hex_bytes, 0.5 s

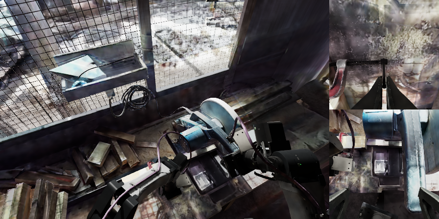R 230 562 310, -24 82 51, 91 0 42, 89. L 5 831 286, 4 100 -1, 39 -3 -92, 5. Camera 908, -2 71 70, 100 3 0

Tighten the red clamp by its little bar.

8008008008008008000009127EF83181268080AFA5
